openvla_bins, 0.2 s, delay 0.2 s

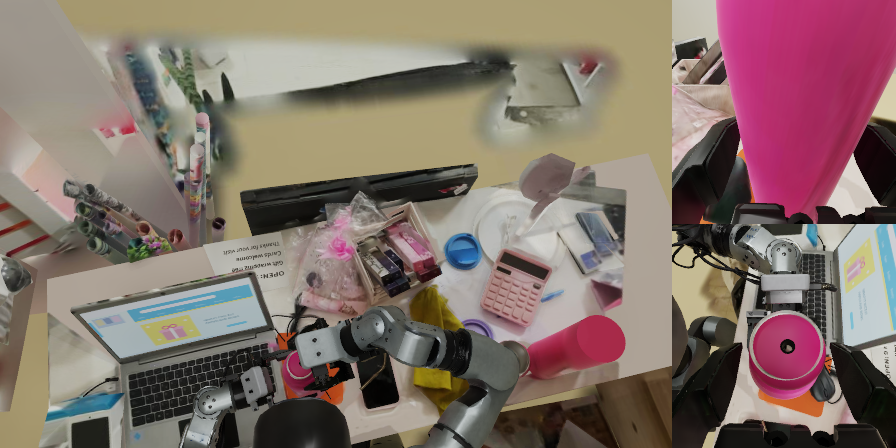R -52 228 854, -71 47 52, -29 -87 39, 66. L -56 274 954, 95 -24 21, 30 87 -38, 74. Camera 1123, -1 -39 -92

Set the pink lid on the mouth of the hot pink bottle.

128 128 128 128 128 128 218 128 128 128 128 128 128 106
